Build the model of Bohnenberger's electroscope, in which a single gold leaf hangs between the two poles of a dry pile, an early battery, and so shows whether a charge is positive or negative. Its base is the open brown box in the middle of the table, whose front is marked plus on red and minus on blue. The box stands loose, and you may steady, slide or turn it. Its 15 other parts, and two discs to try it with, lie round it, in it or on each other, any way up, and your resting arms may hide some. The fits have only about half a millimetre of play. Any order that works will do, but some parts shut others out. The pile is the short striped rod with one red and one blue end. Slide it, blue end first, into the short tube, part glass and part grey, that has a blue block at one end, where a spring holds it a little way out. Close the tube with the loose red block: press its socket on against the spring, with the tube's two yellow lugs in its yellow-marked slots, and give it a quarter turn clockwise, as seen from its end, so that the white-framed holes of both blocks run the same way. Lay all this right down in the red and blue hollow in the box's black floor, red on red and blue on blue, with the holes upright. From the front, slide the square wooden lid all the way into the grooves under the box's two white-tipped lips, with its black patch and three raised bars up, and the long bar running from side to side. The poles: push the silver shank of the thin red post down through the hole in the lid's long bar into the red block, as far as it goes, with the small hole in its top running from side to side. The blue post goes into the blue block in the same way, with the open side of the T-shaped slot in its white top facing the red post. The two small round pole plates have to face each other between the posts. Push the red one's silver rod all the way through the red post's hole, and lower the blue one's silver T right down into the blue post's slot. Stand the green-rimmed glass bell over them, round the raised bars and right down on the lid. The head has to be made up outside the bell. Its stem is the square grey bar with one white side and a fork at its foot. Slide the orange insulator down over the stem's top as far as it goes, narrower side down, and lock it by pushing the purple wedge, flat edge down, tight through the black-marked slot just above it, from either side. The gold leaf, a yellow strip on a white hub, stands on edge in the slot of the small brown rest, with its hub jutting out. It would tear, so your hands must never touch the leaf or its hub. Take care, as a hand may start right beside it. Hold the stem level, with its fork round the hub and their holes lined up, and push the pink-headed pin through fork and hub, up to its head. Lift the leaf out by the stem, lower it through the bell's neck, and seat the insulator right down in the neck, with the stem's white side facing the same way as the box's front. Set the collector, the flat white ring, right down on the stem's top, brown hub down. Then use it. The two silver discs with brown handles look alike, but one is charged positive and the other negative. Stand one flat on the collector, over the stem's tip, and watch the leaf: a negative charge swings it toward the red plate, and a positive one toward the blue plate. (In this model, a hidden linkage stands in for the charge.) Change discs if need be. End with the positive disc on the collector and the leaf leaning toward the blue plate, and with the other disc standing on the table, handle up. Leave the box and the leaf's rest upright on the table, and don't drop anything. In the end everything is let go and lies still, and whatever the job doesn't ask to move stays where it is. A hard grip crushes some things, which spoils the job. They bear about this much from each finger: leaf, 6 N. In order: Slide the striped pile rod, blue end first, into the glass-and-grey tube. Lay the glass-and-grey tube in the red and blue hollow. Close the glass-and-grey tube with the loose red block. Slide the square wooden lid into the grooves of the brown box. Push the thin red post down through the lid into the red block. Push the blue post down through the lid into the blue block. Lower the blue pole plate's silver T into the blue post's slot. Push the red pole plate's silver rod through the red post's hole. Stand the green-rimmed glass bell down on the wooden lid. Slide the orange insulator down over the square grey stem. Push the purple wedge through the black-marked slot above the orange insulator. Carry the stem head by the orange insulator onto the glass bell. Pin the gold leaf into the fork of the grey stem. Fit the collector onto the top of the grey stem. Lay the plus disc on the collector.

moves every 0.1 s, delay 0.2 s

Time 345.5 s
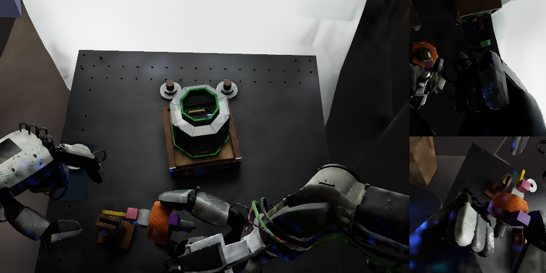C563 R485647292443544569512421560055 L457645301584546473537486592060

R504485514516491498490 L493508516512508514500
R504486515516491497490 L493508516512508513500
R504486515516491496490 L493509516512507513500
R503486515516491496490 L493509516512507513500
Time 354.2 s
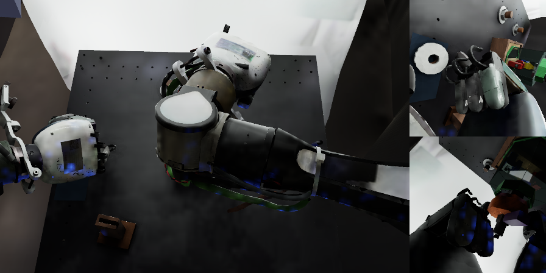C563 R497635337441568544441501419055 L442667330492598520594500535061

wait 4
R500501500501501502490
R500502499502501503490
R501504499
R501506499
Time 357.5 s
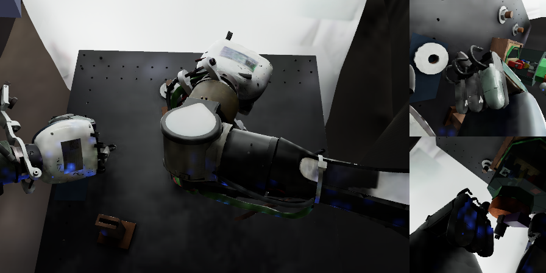C563 R497638338439565546440501420067 L442667330492598520594500535061

hold
L500503501
L500506501501498501500
L501508501
L501508499
L502507499
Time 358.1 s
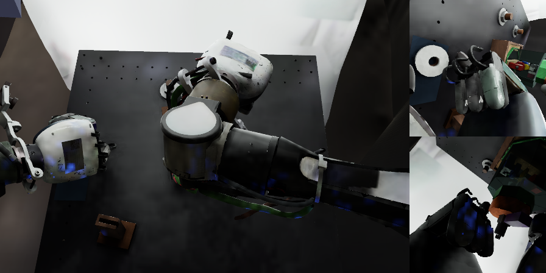C563 R497638338439565546440501420068 L442668331492597521593500536061

L501506499
L500506500
L500507500
L500505500
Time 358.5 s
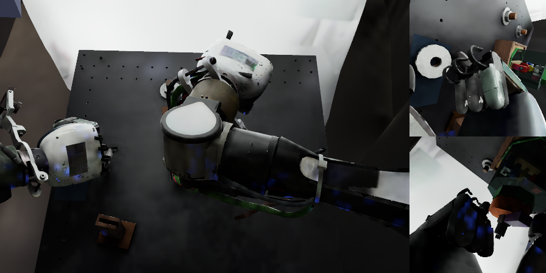C563 R497638338439565546440501420068 L443671331491597521593501537061

L501502500
hold
hold
hold
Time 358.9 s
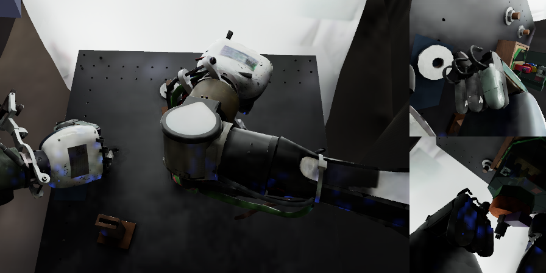C563 R497638338439565546440501420068 L443672330491597521593501537061

L500500500500499500495
L500501500500499500495
L500501500500500500492
L500501500500500500494
L500503500500500500494
L500504500
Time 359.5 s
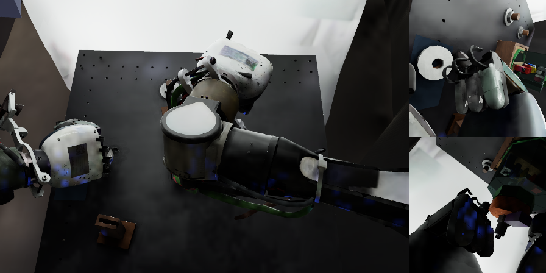C563 R497638338439565546440501420068 L443672331491597521593500537058

L500504499
L500505499
L500505499
L500500500
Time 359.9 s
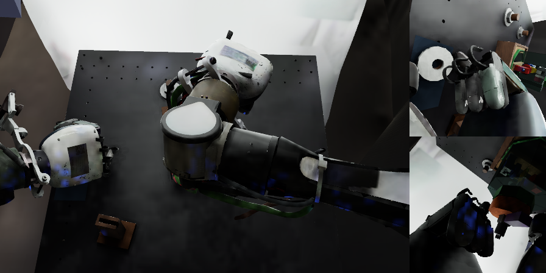C563 R497638338439565546440501420068 L443672331492597521593500537055

L500500500500500500500
hold
hold
hold
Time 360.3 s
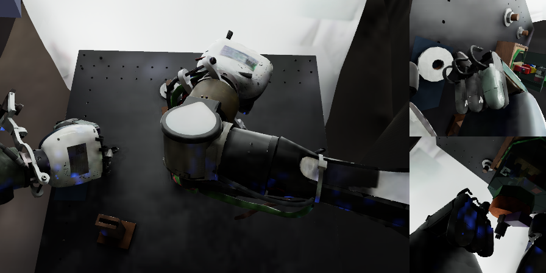C563 R497638338439565546440501420068 L443672331492597521593500537055

hold
L500501499500500500493
L500501499500500500493
L500500500500500500495
hold
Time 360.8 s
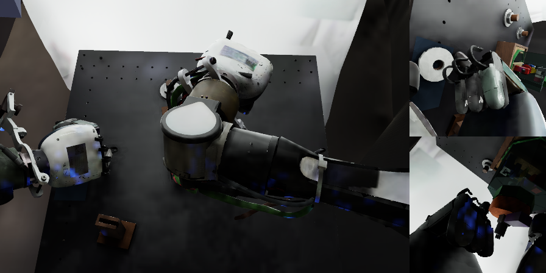C563 R497638338439565546440501420068 L442673331492597521593500537051

hold
hold
hold
L501500500500500500460
L500501500500500500460
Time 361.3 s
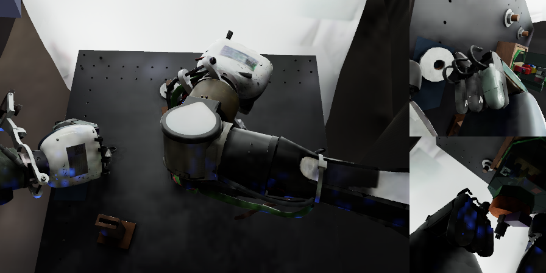C563 R497638338439565546440501420068 L442673331492597521593500537049

L500501500500500500460
L500501500500500500460
L501500500500500500460
hold
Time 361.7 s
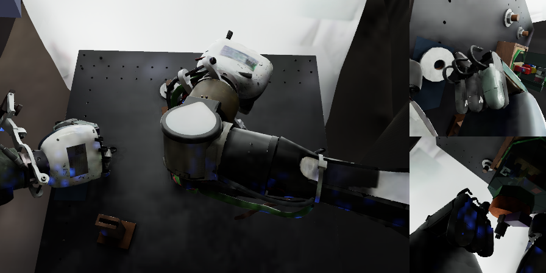C563 R497638338439565546440501420068 L442673331492597522593500537048

hold
L499501500
hold
L500500500
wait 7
R501496500
R501493501
R501485501
R502480502
R502477501501501503500
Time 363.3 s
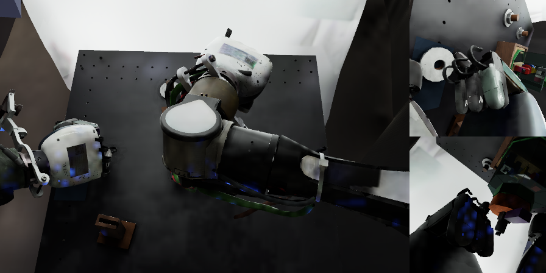C563 R497636338439565546441501420068 L442673331492597522593499537048

R502477500502501505500
R505481497504502509500
R507483495506503514500
R510489492506503516500
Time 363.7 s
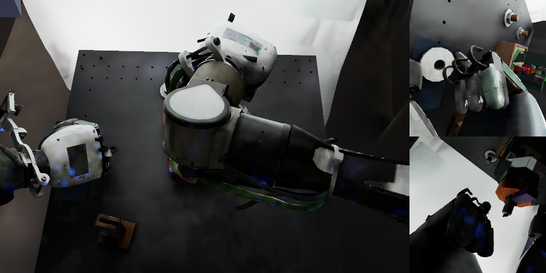C563 R497627337435559548440500420068 L442673331492597522593499537048

R512492492505504517500
R513495491504505517500 L500497500
R513497490504505517500 L500493500
R512500490504505517500 L501484501501500499490
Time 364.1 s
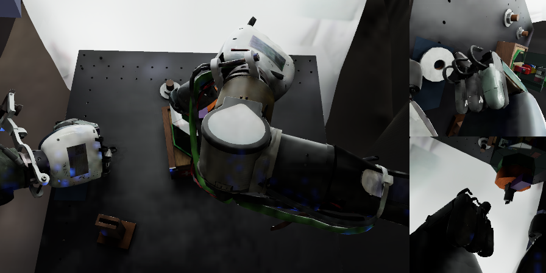C563 R498622334426537557436491424068 L442673331492597522593500537048

R512502489503505516500 L503474502
R512504490501505514500 L506465504503502497490
R511505491501505513500 L510461505504503495490
R509505493501504510500 L510465505504502495490
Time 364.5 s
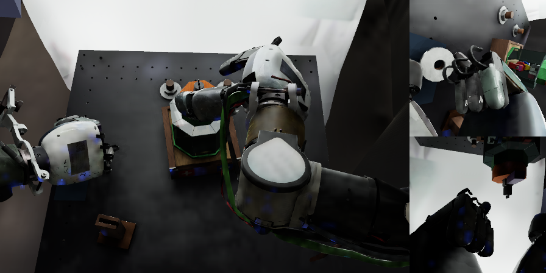C563 R501621331425517563434480427068 L445668331493598521593499536048

R509506492500504509500 L513466505504503495490
R508506492500504511500 L517465504503504494490
R508506492500504511500 L519463505504505494490
R508509492499505510500 L520463506504506494490
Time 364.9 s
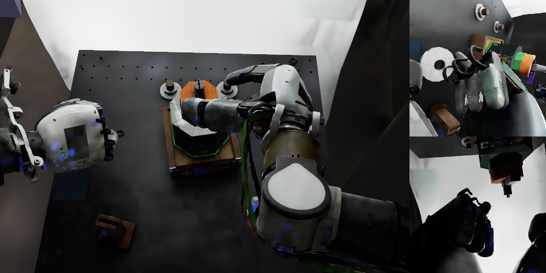C563 R503621328427503568434471431068 L450656332500597524594492532048

R508509492499505511500 L521465506504506494490
R507510492499505510500 L522466506504506494490
R508512492498505510500 L523467505504506495490
R508513491498505510500 L525467505503506496490
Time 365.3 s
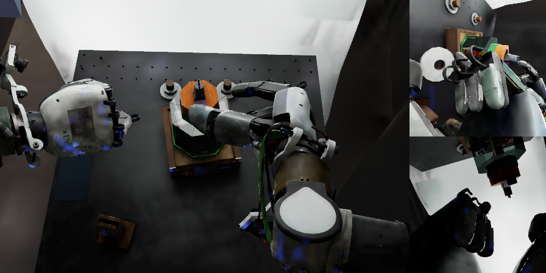C563 R505623326433490573435459436068 L458644333510596526596484524048

R508514491498505510500 L526468505503507496490
R507515491498505510500 L529469506503508497490
R507516491497505509500 L531472506502508498490
R507517491497505509500 L530472508502507499490
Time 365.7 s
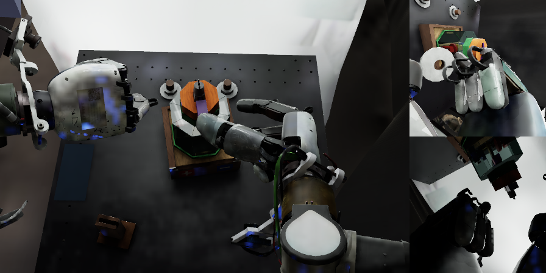C563 R507627323441481579438448441068 L467633334516595527596479516048

R507518491496505510500 L533474507501508501490
R506520490496505509500 L536476507501508503490
R506520490496505509500 L537477507501508504490
R506521491496506508500 L538482507500507506490
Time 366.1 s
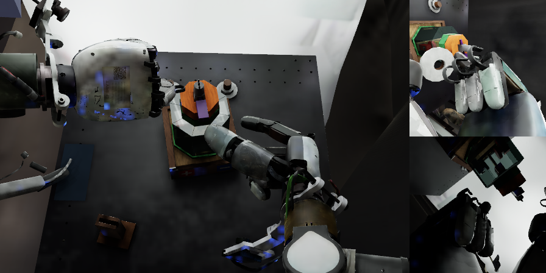C563 R509632320452475584442437448068 L478624335517595526598480507048

R504522491496505507500 L534487506500506507490
R502520492496503506500 L530490505500505507490
R501517493496503505500 L526493503499504506490
R500511496498502503500 L516495503500503503490
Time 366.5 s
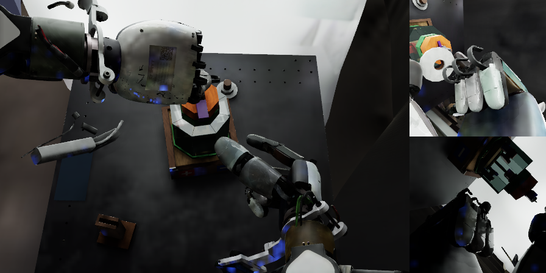C563 R512639317462473589447428456068 L489619337510597524599489500048

R500510497498501502500 L512500502500502502490
R502510498498501502500 L508504501499501503490
R502510498499502501500 L506505502499500504490
R502509498499502501500 L507505502499501503490
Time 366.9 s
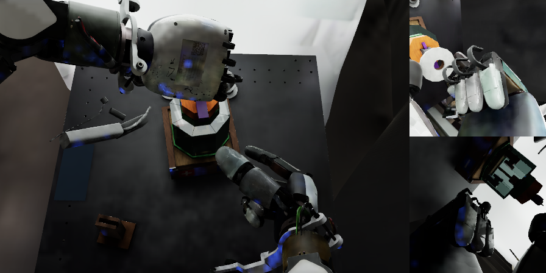C563 R512643315466474590450424459068 L496618338507597523600494497048

R501509498499501501500 L507505501499501503490
R501506499 L504506501
R500504500 L501508500
L499507500
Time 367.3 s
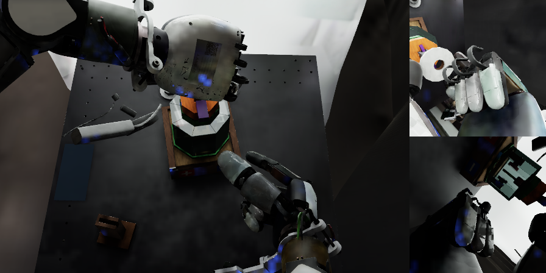C563 R512645314469474592450422461068 L498620338503598522600498497048

L497504500
L498501500
hold
L498500501
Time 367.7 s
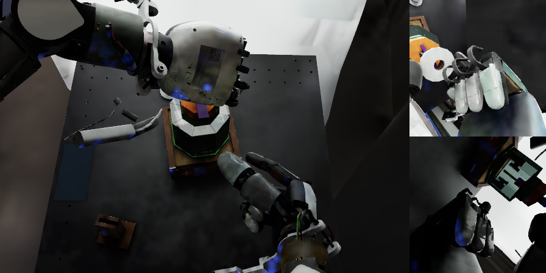C563 R512646314469474592450422461068 L498622338502598522600499496048

L498501501
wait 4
L500500501501500500490
L500501501503500500490
L499502502503500500490
